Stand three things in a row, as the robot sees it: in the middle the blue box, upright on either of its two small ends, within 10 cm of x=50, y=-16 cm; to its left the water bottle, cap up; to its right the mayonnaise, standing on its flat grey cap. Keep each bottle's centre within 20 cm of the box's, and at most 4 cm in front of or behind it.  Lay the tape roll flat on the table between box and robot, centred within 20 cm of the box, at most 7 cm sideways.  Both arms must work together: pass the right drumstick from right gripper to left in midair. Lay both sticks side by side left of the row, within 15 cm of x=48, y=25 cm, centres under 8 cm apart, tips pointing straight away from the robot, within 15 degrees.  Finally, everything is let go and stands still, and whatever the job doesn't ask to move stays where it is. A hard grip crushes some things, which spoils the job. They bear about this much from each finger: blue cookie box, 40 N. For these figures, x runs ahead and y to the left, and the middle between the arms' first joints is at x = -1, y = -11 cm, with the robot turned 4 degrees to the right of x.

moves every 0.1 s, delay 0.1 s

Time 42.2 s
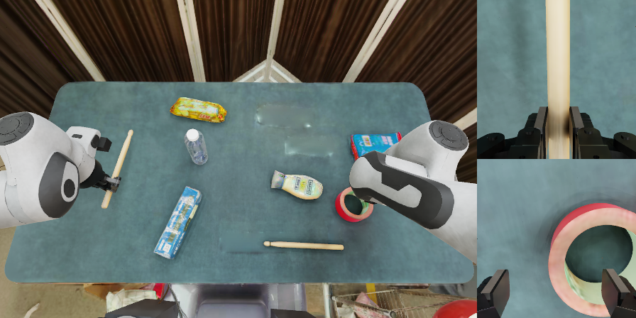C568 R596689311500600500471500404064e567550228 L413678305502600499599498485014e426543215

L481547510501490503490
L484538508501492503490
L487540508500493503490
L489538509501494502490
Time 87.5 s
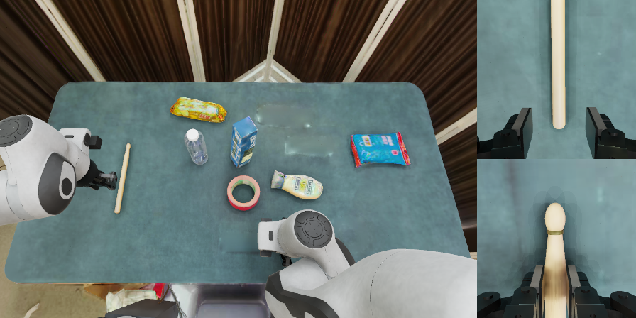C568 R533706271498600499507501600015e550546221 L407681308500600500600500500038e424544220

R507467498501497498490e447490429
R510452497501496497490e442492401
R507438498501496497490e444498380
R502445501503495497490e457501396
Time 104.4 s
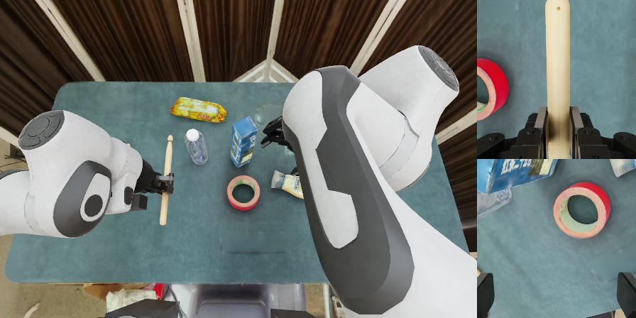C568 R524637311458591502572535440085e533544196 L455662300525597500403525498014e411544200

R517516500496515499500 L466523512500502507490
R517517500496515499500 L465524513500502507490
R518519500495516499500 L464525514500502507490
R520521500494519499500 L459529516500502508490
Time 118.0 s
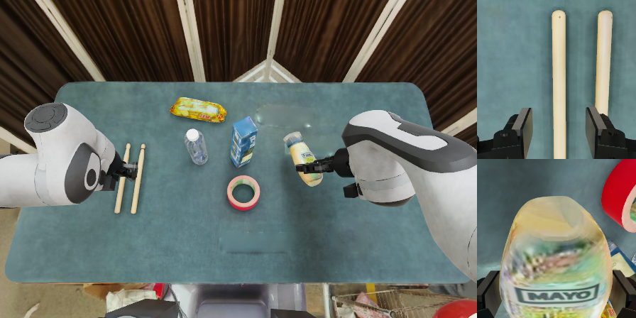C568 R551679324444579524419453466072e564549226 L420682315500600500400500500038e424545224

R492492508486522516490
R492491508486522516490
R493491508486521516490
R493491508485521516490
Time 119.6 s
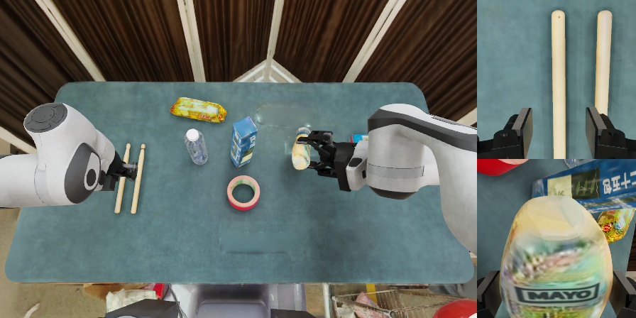C568 R547675333428560536470427561072e571553231 L420682315500600500400500500038e424545224

R493491510483516519490
R493491510483515520490e504505507
R492491510482515520490e504505507
R492492510482515520490
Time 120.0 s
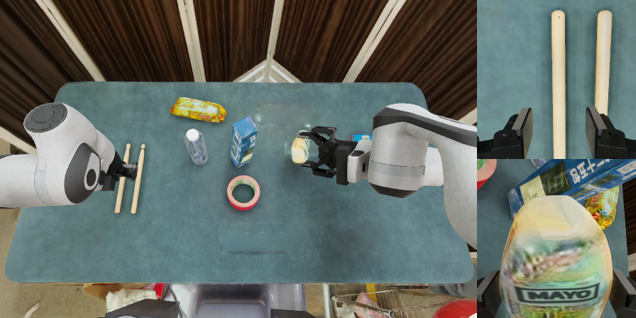C568 R546674335425554539492435576072e574554233 L420682315500600500400500500038e424545224

R490492511482514520490
R489492511482513520490
R489493511482513520490
R489494512481513520490
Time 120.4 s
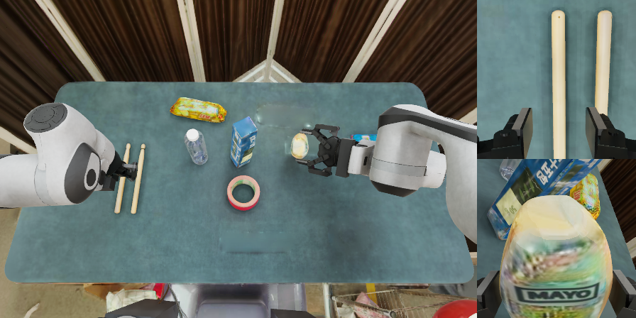C568 R545674338422548541514450585072e576556235 L420682315500600500400500500038e424545224

R489495512481512520490
R489496512481512521490
R489497511481511521490
R490500510481511521490
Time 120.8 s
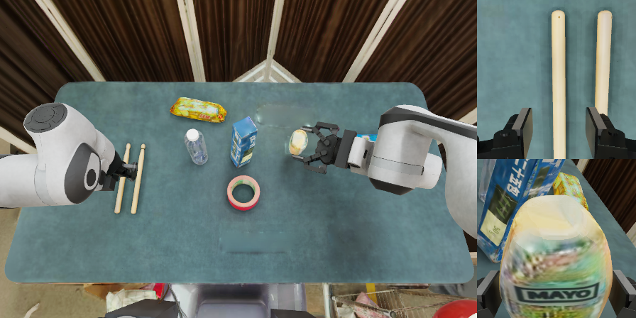C568 R544674340420542543533470590072e578558237 L420682315500600500400500500038e424545224

R491502509481510521490
R492507507482509521490
R493511506483508520490
R493508505488506515490e505513515
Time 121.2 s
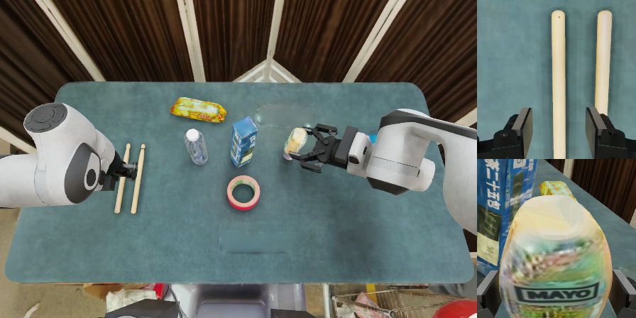C568 R543678342418536545546493589072e582562241 L420682315500600500400500500038e424545224

R493509504493503511490e502511514
R493507504496501507490
R492504504498500505490
R492501504499500504490
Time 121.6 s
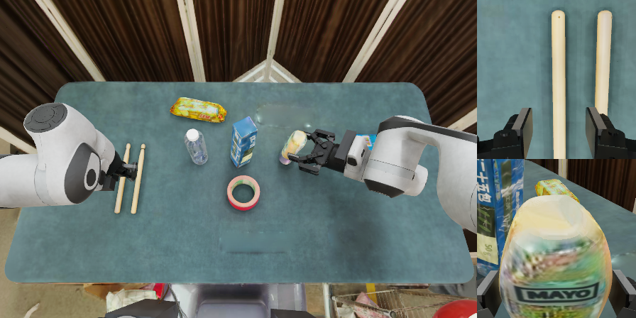C568 R543683342418534546549501587072e584566244 L420682315500600500400500500038e424545224

R493500504499500504490
R494501503500500503490
R494500503500500503490
R494498502
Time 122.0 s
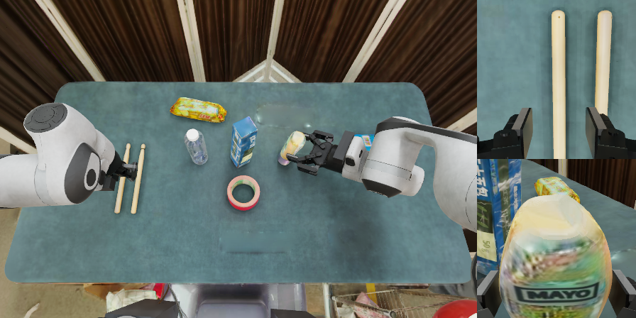C568 R543684342417533546549502587072e584567245 L420682315500600500400500500038e424545224

R494497502
R494497502
R494497502
R494500502
R494503501
R495503500
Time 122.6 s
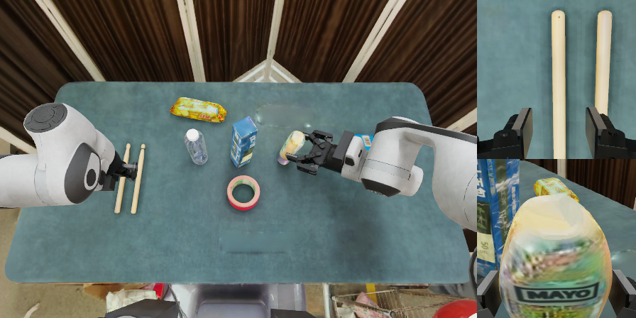C568 R543684343417532546549503587072e584567246 L420682315500600500400500500038e424545224

R496503500
R497503499
R497503499
R497503499
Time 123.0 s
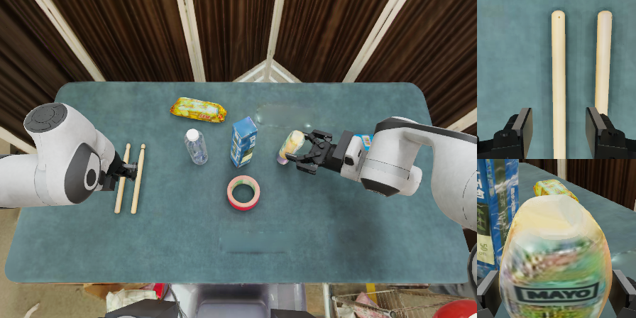C568 R542684343417532546549503587072e584568246 L420682315500600500400500500038e424545224

R496503499
R497503499
R497503499
R497503498
R498503498
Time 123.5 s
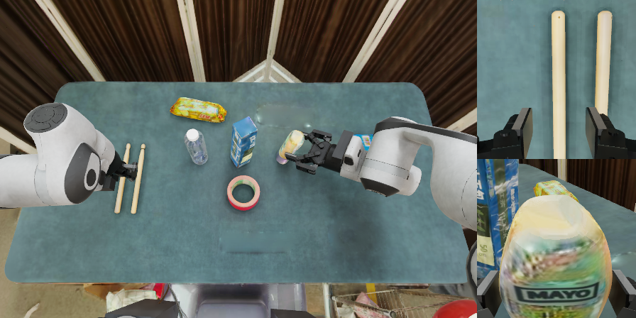C568 R542684343417531546549503587072e585568246 L420682315500600500400500500038e424545224

R498503498
R499503498
R499503498
R499503498
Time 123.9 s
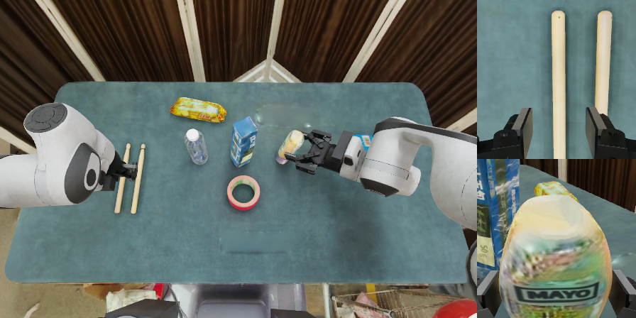C568 R542684343417531546549503587072e585568247 L420682315500600500400500500038e424545224

R499503498499499500514
R499503498499499500513
R499503498499499500513
R500502499500500500507
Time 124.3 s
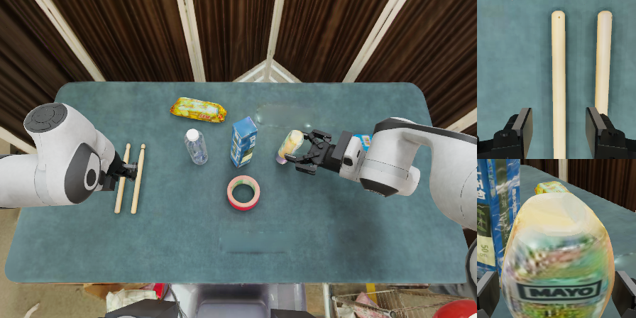C568 R541686343416530545548504587085e585569247 L420682315500600500400500500038e424545224

R503498500
R505495502
R505495502
R504495501
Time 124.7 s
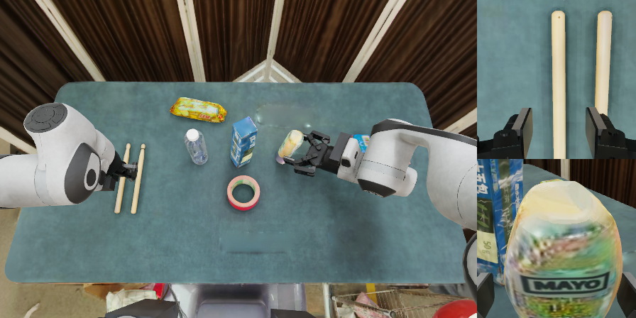C568 R541686343416530545548503587085e585569248 L420682315500600500400500500038e424545224

R503496500
R502496498
R502497498
R511493492
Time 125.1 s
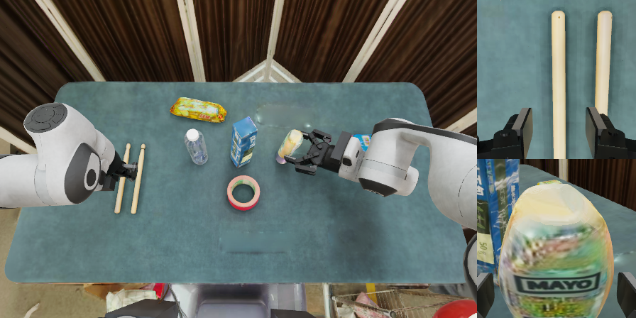C568 R542686344416530546549503587085e585569247 L420682315500600500400500500038e424544224

R521490486
R531487479
R537484473499498500500
R537483471
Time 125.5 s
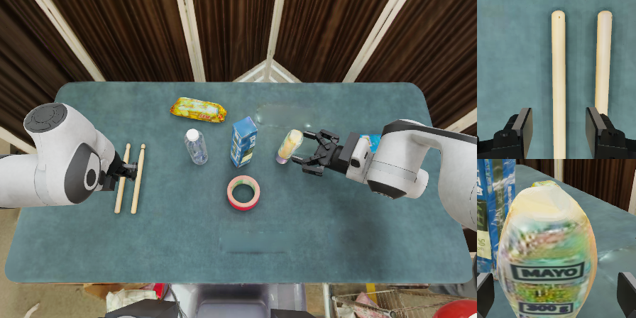C568 R550683341417530547550501587085e586567244 L420681315500600500400500500038e424544224

R536481470501497499500
R532479472502496498500
R528480473503495497500e491484483
R519484478503496497500e490487489
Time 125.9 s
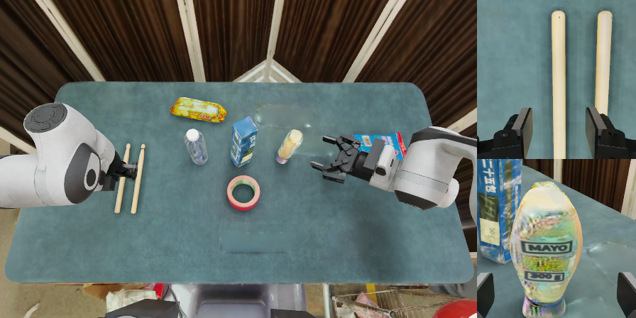C568 R562678335417530547549498587085e587563238 L420681315500600500400500500038e424544224

R513472481505495496500
R508459483507494495500
R502464487506494496500
R499475488503496497500
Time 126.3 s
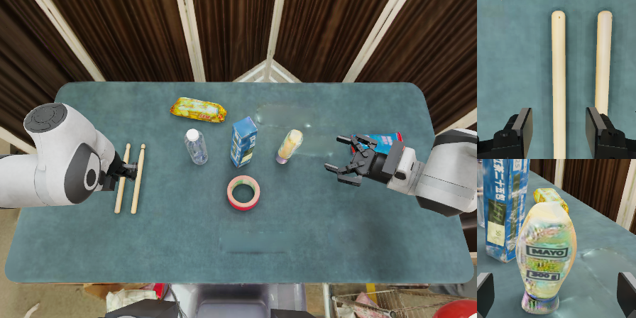C568 R567669332417530547547490588085e584559234 L420681315500600500400500500038e424544224

R497489489501497498500
R496499489499497499500
R496503490499497500500
R497503492
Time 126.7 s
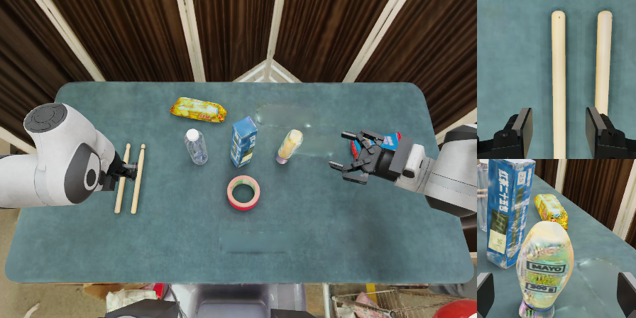C568 R567665331417531547545488588085e581556231 L420681315500600500400500500038e424544224

R498502494
R499501497
hold
hold
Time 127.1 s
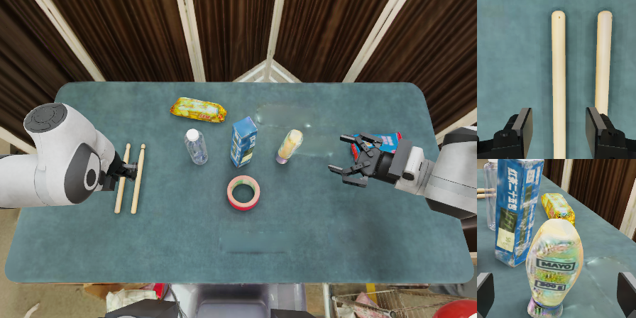C568 R567666329416531545544489589085e581556231 L420682315500600500400500500038e424544224

hold
hold
hold
hold
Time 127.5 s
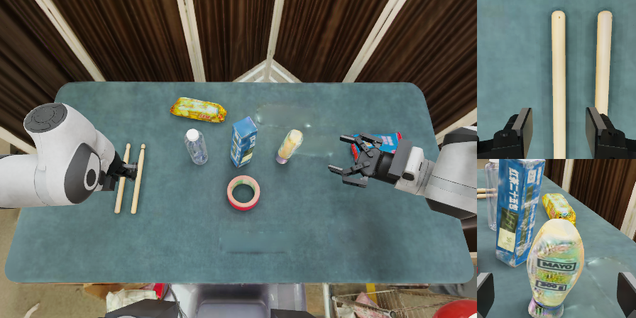C568 R567666329416531545544489589085e581556231 L420682315500600500400500500038e424544224

hold
hold
hold
hold
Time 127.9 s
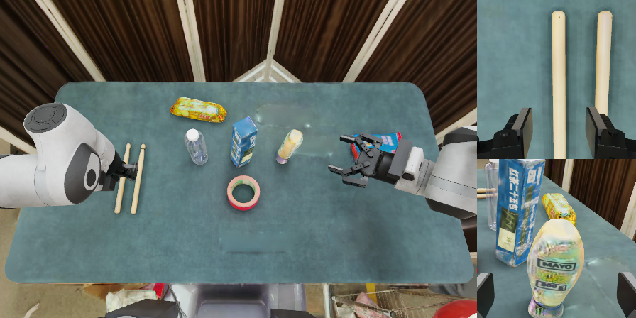C568 R567666329416531545544489589085e581556231 L420682315500600500400500500038e424544224

hold
hold
hold
hold
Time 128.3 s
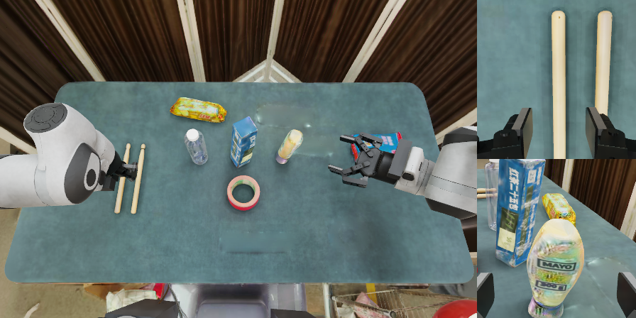C568 R567666329416531545544489589085e581556231 L420682315500600500400500500038e424544224

done
